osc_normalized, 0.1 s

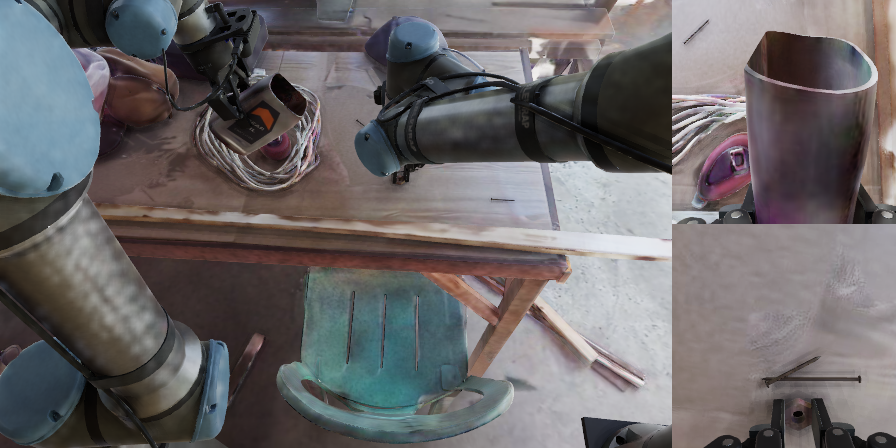R 522 -23 16, 0 0 -100, 22 -98 0, 21. L 521 262 174, 0 -28 -96, -100 -1 0, 57. Camera -111 -5 764, 56 11 -82, 11 -99 -6

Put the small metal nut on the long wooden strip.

[0.001, 0.003, 0.002, 0.000, 0.000, 0.000, 1.00, 0.000, 0.000, 0.000, 0.000, 0.000, 0.000, 0.63]
